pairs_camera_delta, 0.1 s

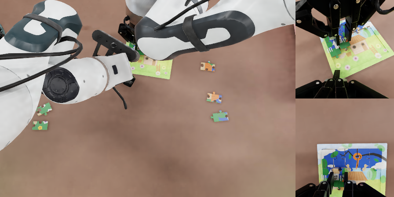R -19 -154 940, -7 31 95, 98 17 2, 23. L -73 -88 926, 27 -18 95, 83 54 -13, 0. Camera 866, 1 -33 -94

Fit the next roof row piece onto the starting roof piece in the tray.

R: position x=+3 y=+6 z=-7 rotation rx=-2.1 ry=-0.7 rz=+0.7 grip=-10 | L: position x=+0 y=+0 z=+0 rotation rx=+0.0 ry=+0.0 rz=+0.1 grip=+1
